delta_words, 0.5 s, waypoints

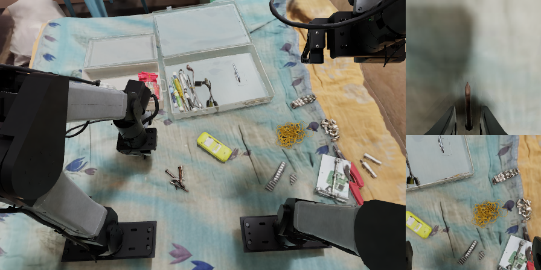R 244 283 324, -1 88 47, 100 0 2, 98. L -167 613 276, 0 100 1, 100 0 5, 22. Camera 629, 2 88 48, 100 -2 0

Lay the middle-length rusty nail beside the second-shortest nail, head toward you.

R right 0 L right 8 up 52 near 2 cw 9 tipright 1 open 1
